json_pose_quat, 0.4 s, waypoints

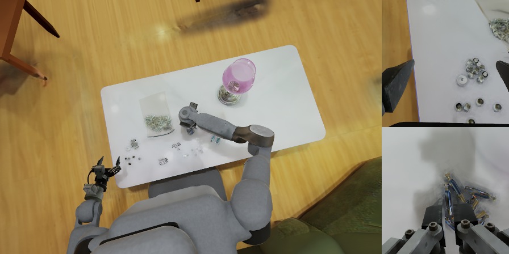R 393 -130 20, 1 0 -100, -53 -85 0, 13. L 294 335 183, 78 -20 -59, -24 -97 2, 88. Camera 193 -97 1232, 15 -3 -99, -23 -97 0
{"right": {"position": [0.393, -0.130, 0.020], "rotation": [0.000, -0.962, 0.275, -0.004], "gripper": 0.013}, "left": {"position": [0.294, 0.335, 0.183], "rotation": [0.063, 0.886, -0.102, 0.447], "gripper": 0.088}}

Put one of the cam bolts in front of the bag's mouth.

{"right": {"position": [0.391, -0.128, 0.008], "rotation": [0.000, -0.962, 0.273, -0.002], "gripper": 0.012}}
